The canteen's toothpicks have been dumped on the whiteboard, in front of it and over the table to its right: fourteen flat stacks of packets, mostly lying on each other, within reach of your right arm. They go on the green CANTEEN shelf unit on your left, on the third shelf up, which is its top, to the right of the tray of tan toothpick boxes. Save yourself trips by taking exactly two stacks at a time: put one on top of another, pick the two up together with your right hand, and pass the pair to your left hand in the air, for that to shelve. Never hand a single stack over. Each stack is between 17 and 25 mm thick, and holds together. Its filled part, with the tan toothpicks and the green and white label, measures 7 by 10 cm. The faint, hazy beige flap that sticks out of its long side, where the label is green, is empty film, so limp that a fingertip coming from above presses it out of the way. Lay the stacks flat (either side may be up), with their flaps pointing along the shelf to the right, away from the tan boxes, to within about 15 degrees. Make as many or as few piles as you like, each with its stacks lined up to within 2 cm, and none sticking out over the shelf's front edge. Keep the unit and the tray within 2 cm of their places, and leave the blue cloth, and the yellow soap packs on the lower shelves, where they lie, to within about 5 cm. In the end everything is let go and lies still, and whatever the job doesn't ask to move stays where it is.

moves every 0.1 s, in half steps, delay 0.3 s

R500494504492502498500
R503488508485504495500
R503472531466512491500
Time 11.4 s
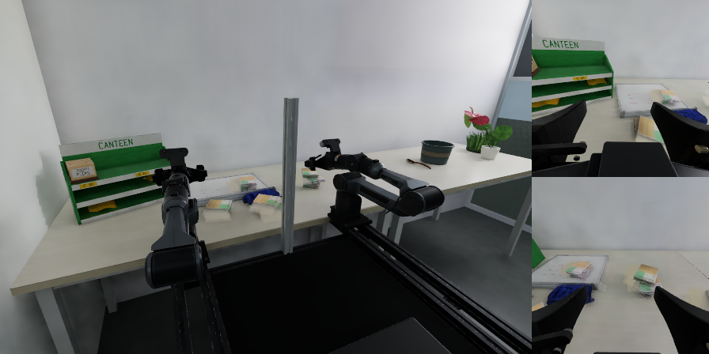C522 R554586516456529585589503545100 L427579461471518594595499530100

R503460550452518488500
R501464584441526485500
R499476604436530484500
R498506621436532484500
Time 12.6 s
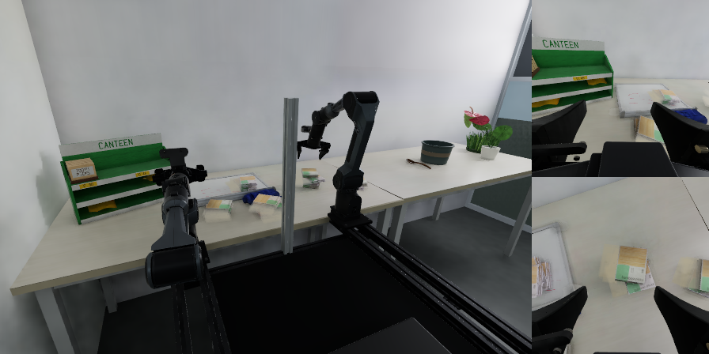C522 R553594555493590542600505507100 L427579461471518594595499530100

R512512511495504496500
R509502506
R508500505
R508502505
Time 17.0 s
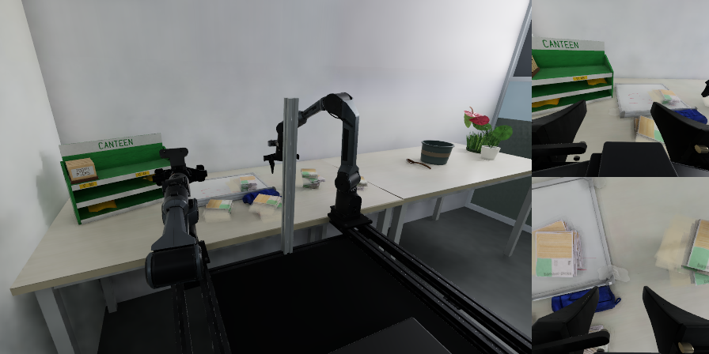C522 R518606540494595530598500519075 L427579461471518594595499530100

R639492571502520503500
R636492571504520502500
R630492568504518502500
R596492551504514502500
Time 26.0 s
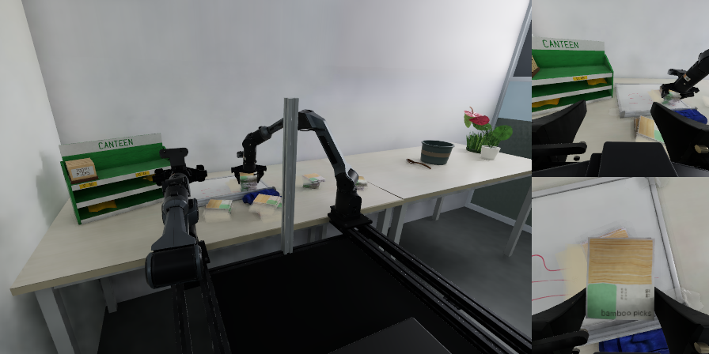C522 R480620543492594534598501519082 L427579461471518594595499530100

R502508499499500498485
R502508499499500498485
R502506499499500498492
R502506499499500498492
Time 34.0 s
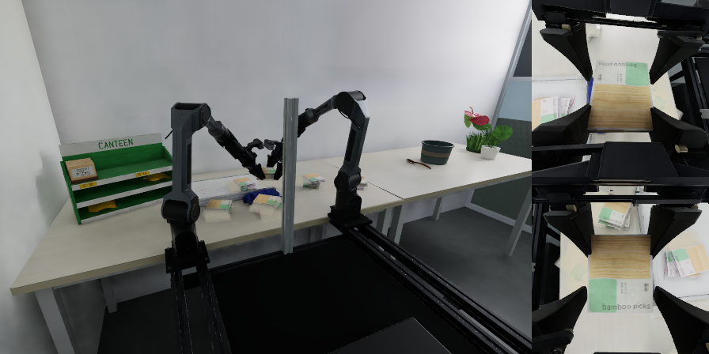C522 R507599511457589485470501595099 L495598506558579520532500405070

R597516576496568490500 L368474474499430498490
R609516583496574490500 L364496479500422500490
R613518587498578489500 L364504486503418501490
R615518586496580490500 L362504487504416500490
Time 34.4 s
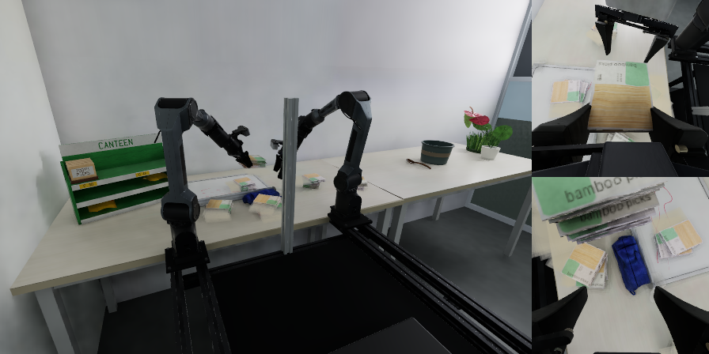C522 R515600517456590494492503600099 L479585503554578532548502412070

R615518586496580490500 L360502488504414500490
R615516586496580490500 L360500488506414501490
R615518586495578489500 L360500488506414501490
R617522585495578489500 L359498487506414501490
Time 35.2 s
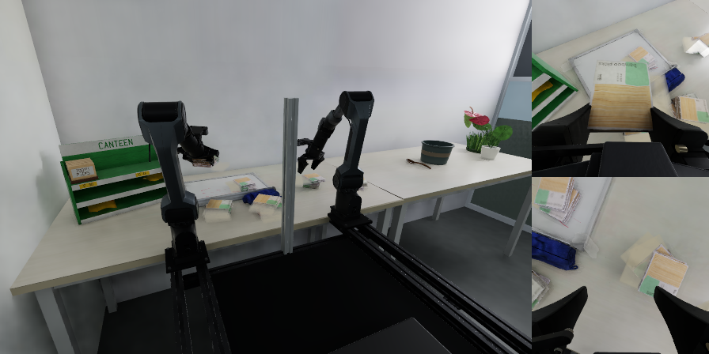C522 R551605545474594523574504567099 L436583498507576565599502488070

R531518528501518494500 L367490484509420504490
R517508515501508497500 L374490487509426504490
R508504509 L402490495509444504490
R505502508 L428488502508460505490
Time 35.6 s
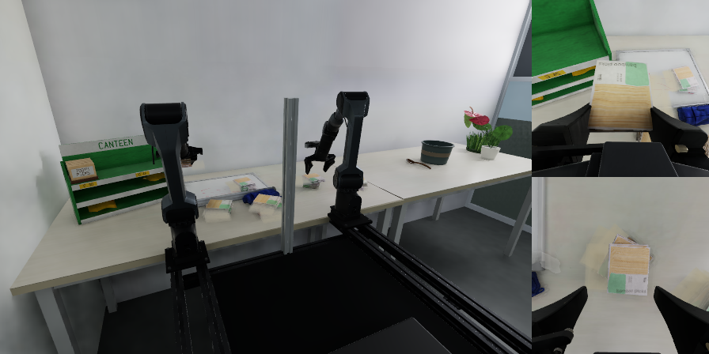C522 R563610554485595527591502541099 L414584495476575562593501535070

R504502507 L460490504505480504490
R504502507 L479494504500492504490
R503502505 L489496505
R502502503 L493498504
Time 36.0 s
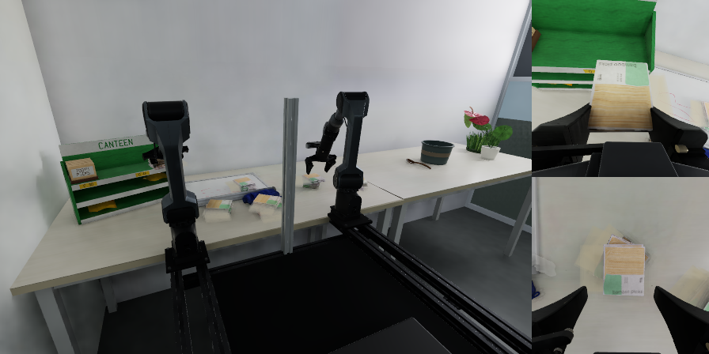C522 R564611554486595528592502539099 L399583493457573553577499564070

L493496504
L493496504
L495498503
L497498502
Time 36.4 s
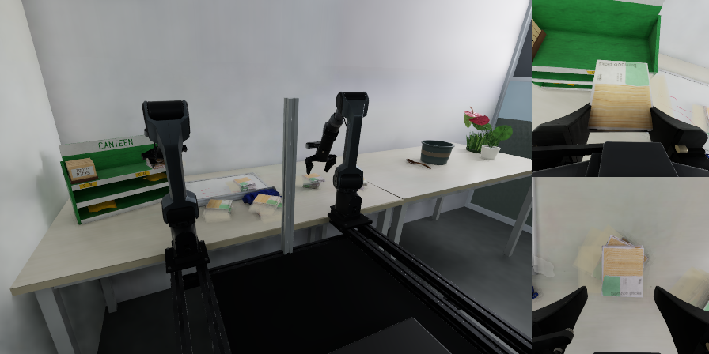C522 R565611555487595528592501539099 L398583493456572553576499566070

hold
hold
hold
hold
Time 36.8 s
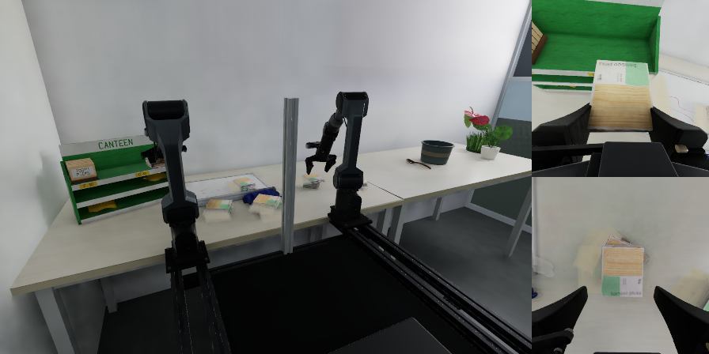C522 R565611555487595528592501539099 L397582494455572552576501565070

hold
R498514504 L489502512
R496528509500502500500 L477504524
R496546509 L453506553504502502490
R494558506 L436506578507502503490
R494556499 L421506599508504502490
R495548496 L413504606508504502490
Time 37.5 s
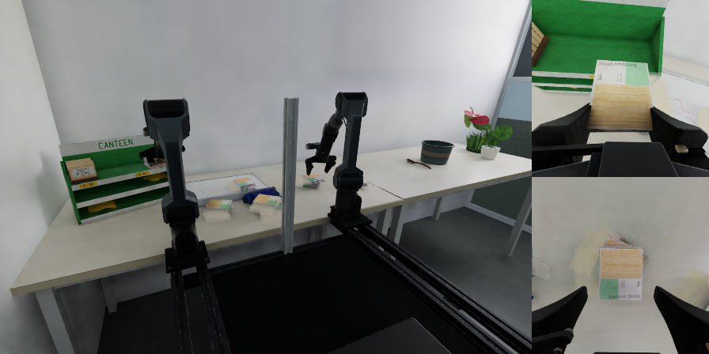C522 R565613557488595529592500538099 L394583495454573551575502566070

R494528494500500500492 L425512594508504502490
R494514494500498500492 L438522579508502502490
R495506492498498501485 L465526550507502503490
R495506492497498499485 L483524529506502501490
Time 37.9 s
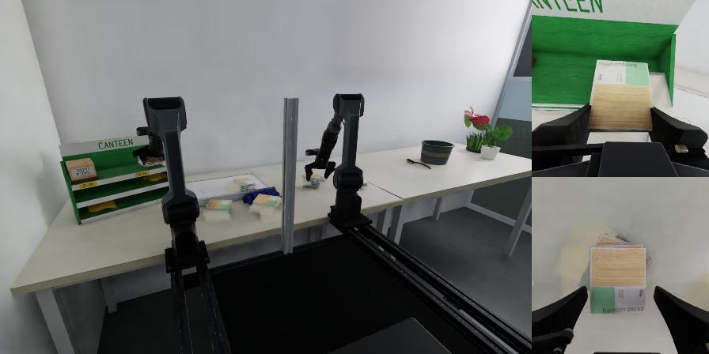C522 R566621558488595529593500537098 L380586510453572552575502566070

R494490490497498499485 L495510515506502501519
R495476489497498502485 L499498510506502501519
R484458475498488501485 L501498506504502500513
R471440461498478501485 L504502502
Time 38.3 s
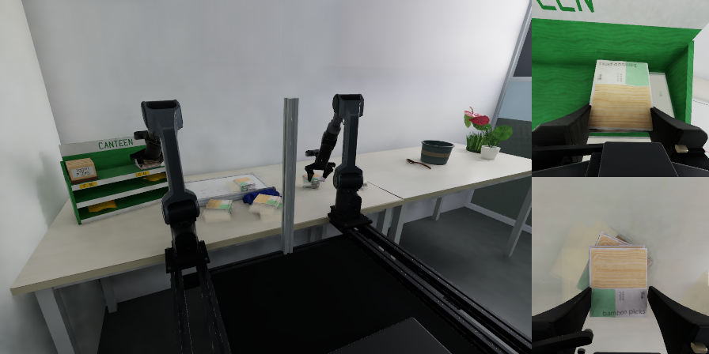C522 R565622558488595530593500537078 L374591518453571552576502565072

R450440435500458500485 L511494491
R433450408499440498485 L521484480
R421462389499430498492 L545458451
R417464382497428499492 L565442424
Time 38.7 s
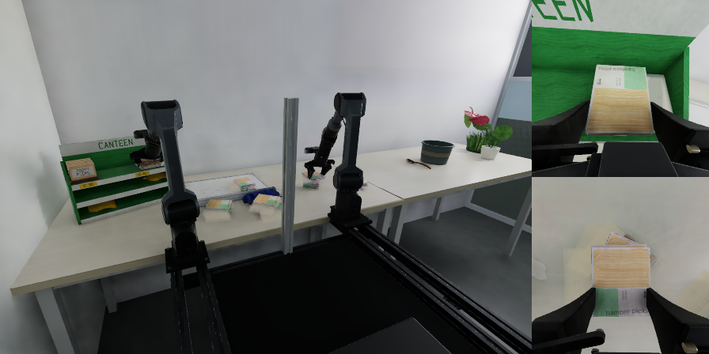C522 R563616554486595528591501542069 L374590519452569554576501565087

R417464382498428501492 L587450401
R417462382498428501490 L597466392495500496500
R420464387498432501490 L583488410495500496500
R426466393498436501490 L561502431494498494500
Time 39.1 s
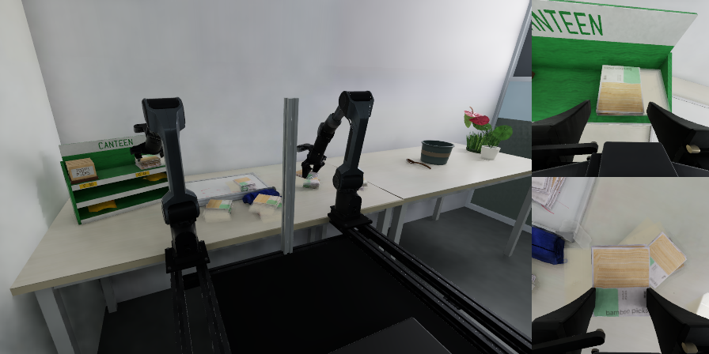C522 R551609539478595521569500572069 L379581512452567556576500565087

R445476416498452501490 L534510460493500497500
R464482438498464501490 L518514477493500497500
R481490462497480499490 L512516485
R493494478498490501490 L510516489
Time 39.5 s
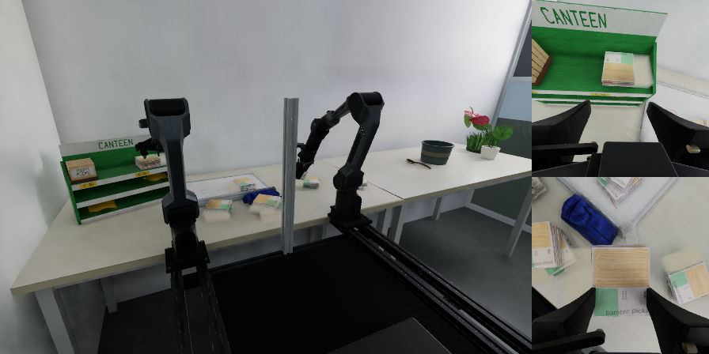C522 R538604522472595512538500593069 L391575499452567556576499565087

R497494488 L510514489
R499494491 L510514489
R499496491 L508512490
R499496491 L504508495
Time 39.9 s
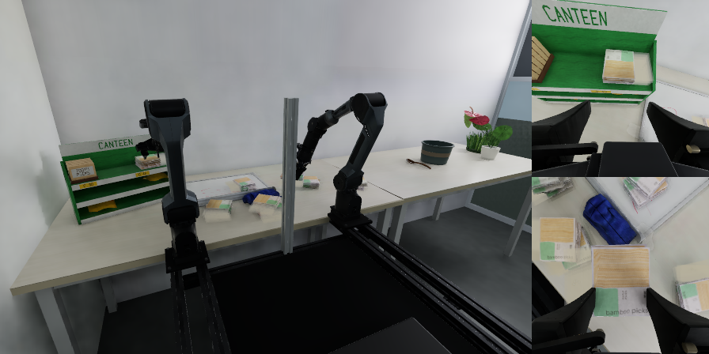C522 R535603517471595508528500596069 L392575498452568556576500565087

R499498491 L502504499
R499498494 L502500499
R500500496
hold
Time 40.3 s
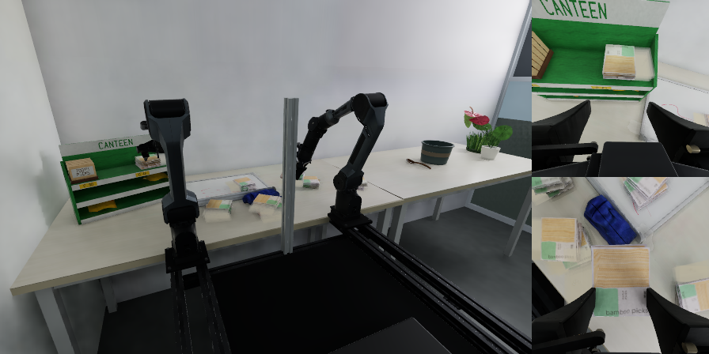C522 R535602517470595508527500596069 L393577497453569555576501565087

hold
hold
hold
R485504488
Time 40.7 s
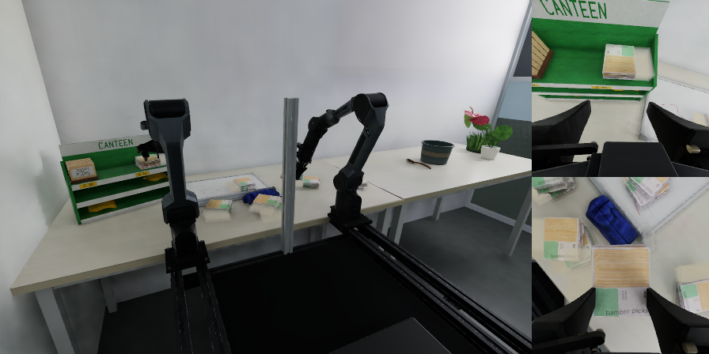C522 R535602516470595508527501596069 L393577497453569555576501565087

R473506476
R440514446501506502490
R416520425502510503490
R394526406502514503490
R384528398503514505490
R395540412503514505490
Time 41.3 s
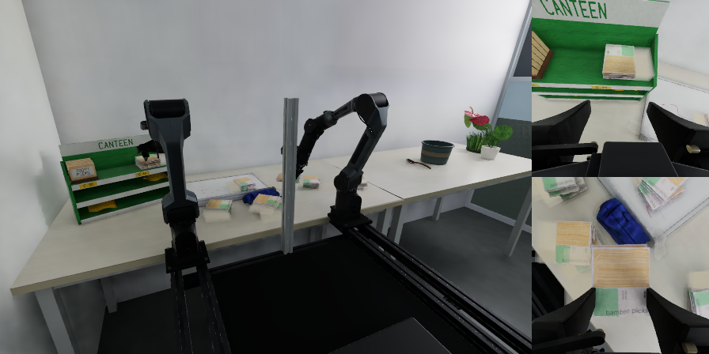C522 R528604509470595506525502597069 L393577497453569555576501565087

R409546430503514505490
R437542464504510507490
R459538488503506505490
R478522502503502505524
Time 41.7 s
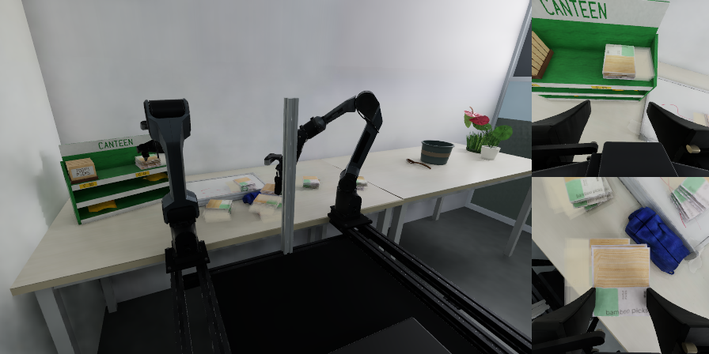C522 R513610491471595508529501596069 L393577497453569555576501565087

R489514505502500503524
R493506504501500502516
R496506505
R498506504
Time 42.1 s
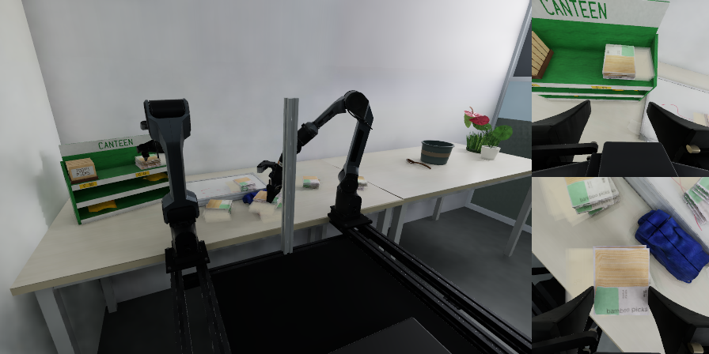C522 R507615488470595510533500595083 L393577497453569555576501565087

R498506504
R498504504
R498510501
R501516502
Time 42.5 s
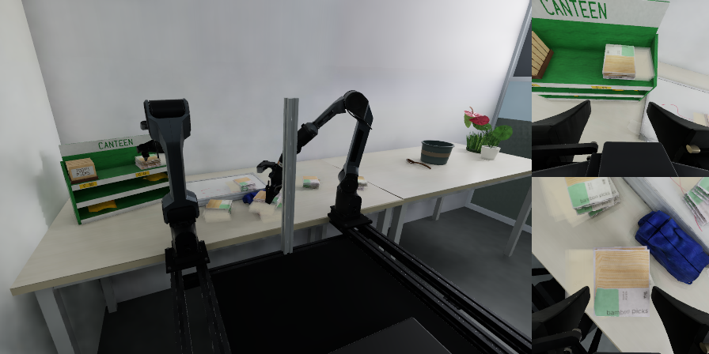C522 R507615488469595510532500595092 L393577497453569555576501565087

R503526501501498502500 L510504501498508501513
R504534500 L521508503496514500513
R504532500501496502500 L546516506488534500507
R504528500 L570522510484550501500
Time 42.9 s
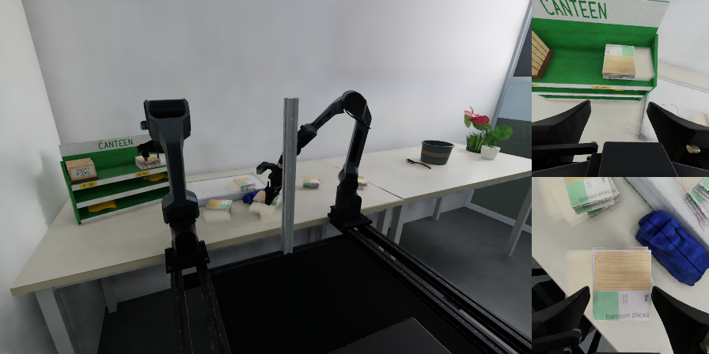C522 R506617488469595510532500595092 L393577497453570555576501565090

R503516498501498502492 L593528513481566500500
R503508501500500500492 L606532511479574501500
R503504501500500500485 L612530510481580500500
R503502501500500500485 L617528509482580497500
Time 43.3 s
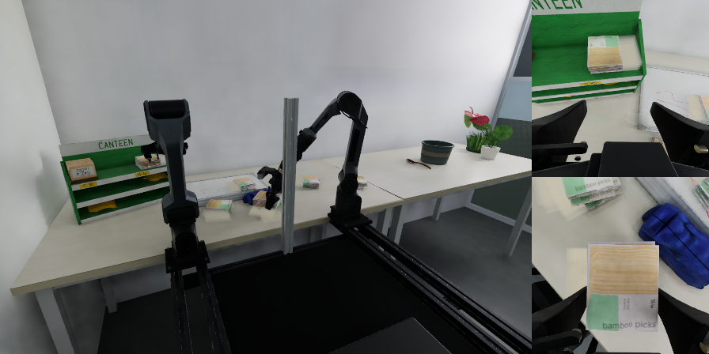C522 R507621488468594510531500595090 L401580497464573558587504549099

R504488500500500500485 L619522508485582495500
R504472500499500498485 L620520510489582493500
R505446511500492500485 L618512511495584492500
R499420524500482504485 L619506513499584491500
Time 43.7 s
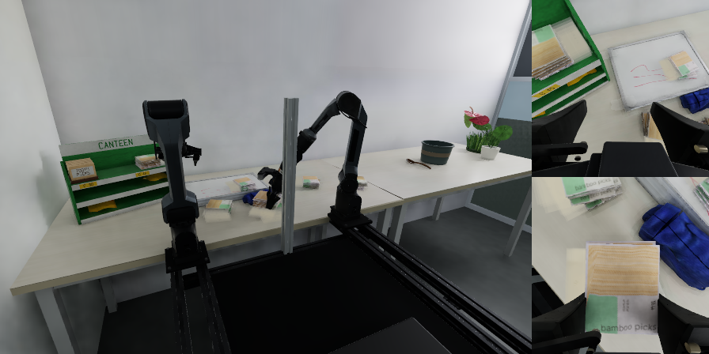C522 R506622488467594510530500595072 L419584498491580559600507506099

R488418541502470511492 L621498512504584491500
R486430549501460513492 L621494509505582490500
R488440560501450513492 L620490507509582487500
R488442564502444515490 L620486507512582485500
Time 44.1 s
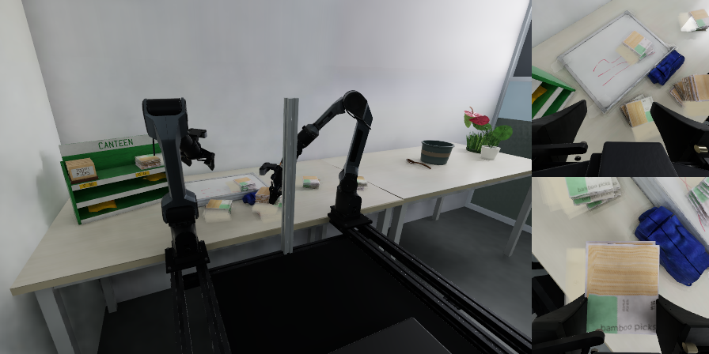C522 R508616490469595508525500597070 L438587499521582553592502460099

R486438568502438518490 L615484503514578484500
R487440570502434518490 L608480503515572483500
R489452554500446514490 L582484503511554488500
R490462537500458512490 L559486503508540490500
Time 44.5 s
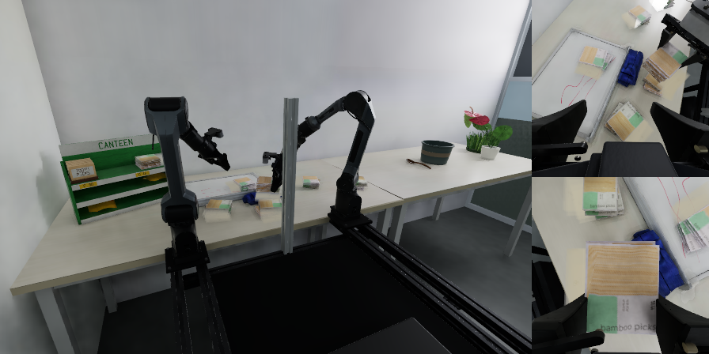C522 R508608501463593498500502600070 L458586500548578540565500424099

R493474516498478508490 L531492504505520492500
R493480504499488506490 L515494505501510494500
R493484497499494506490 L508496505
R492484498499498506490 L506498506
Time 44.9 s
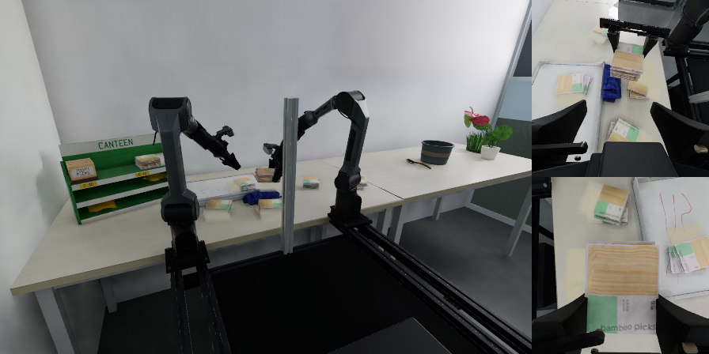C522 R506602510459590488473500596070 L470584500562573529539502408099

R492486498 L503498505
R492486498 L503498505
R493486500 L503498505
R496490500 L502498503
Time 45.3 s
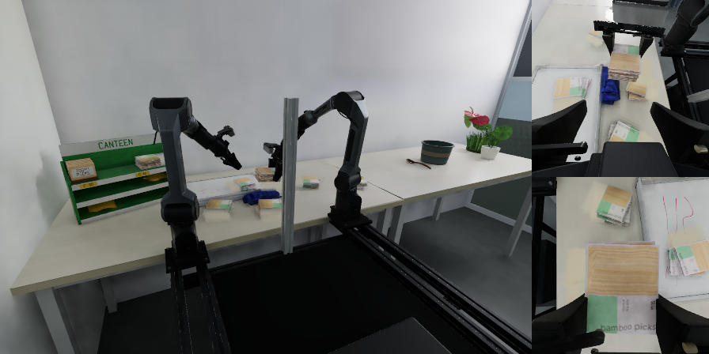C522 R507602510459590487470500595070 L471584500564572527537502407099

R498492501
R500496500
hold
hold
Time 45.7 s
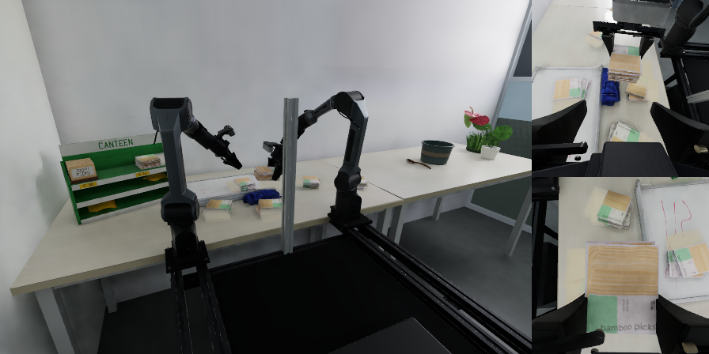C522 R506601510458589486470501595070 L472584500564572527537502407099

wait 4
L514502503
L528506506499502503500
L566514518498506504500
L593522532499506506500
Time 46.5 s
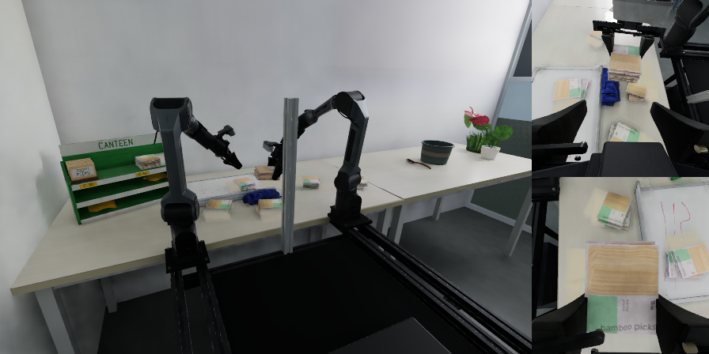C522 R506600510457589486470501595070 L472584500565571527537502407099

L605536536498506508500
L603544537498504508500
L577556532499500506500
L552564526
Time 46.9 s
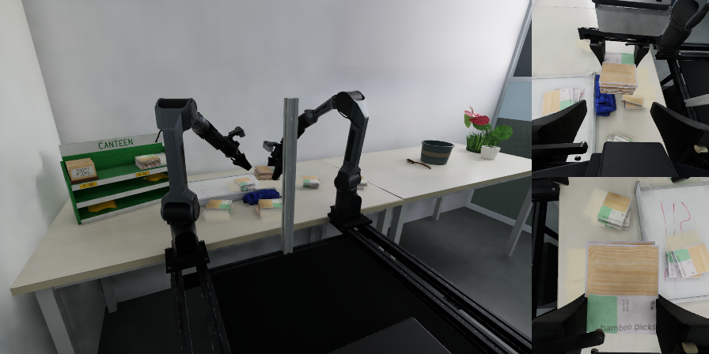C522 R506600510457589486470501595070 L484586502566573521530500405099

L527558521502496503500
L518548517504496502500
L508530509504496502492
L502518503501496502492
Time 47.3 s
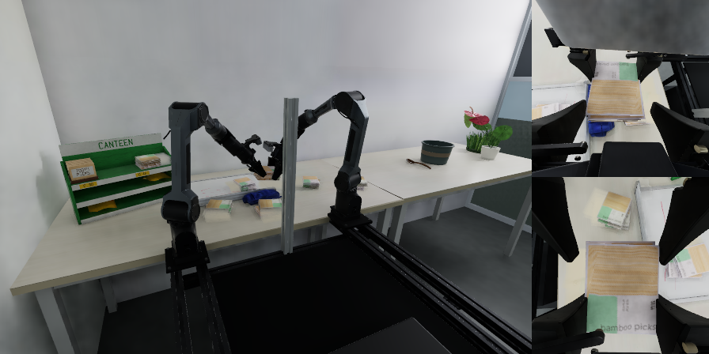C522 R506600510457589486470501595070 L497595506564575518528499404099

L496510500501496502485
L496508500501498502485
L494508499501498502485
L494508499501498502485
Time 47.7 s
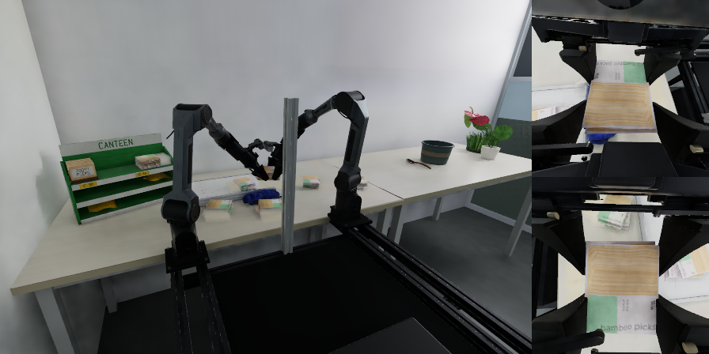C522 R506600510457589486470501595070 L499599507564574519528500404090

L496506500499498503485
L496506498499498503485
L496504498499498503485
L496504498499500503485
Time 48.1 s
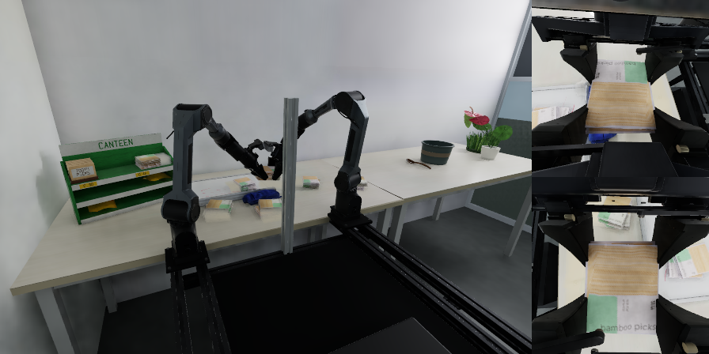C522 R506600510457589486469501595070 L499599508564574520529501404071

L496504498498500501492
L496504498498500501492
L497504499499500503492
L497504499
